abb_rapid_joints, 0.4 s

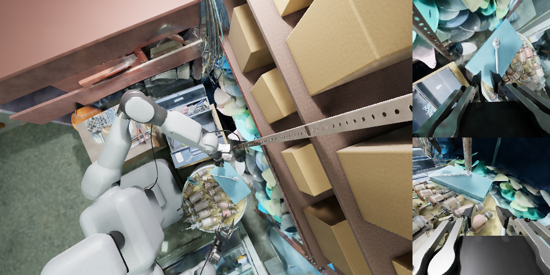R joints -105 56 55 122 18 -17 -35, 377 -274 99, 74 41 -54, 55 -82 14, 49. L joints -48 -57 106 -97 -131 30 1, 479 26 119, 6 -48 -88, -55 -75 37, 19. Camera 427 138 1230, 3 7 -100, 90 -44 0
T_ROB_R: MoveAbsJ [-105.2,55.9,55.4,121.7,17.6,-17.4,-35.3], vmax, fine, tool0;
T_ROB_R: g_MoveTo 49.2;
T_ROB_L: MoveAbsJ [-48.4,-57.1,106.1,-97.2,-130.9,29.7,1.4], vmax, fine, tool0;
T_ROB_L: g_MoveTo 18.5;

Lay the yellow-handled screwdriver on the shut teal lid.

T_ROB_R: g_MoveTo 50.1;
T_ROB_L: MoveAbsJ [-58.5,-24.8,119.6,-119.9,-119.9,19.8,-7.7], vmax, fine, tool0;
T_ROB_L: g_MoveTo 29.5;
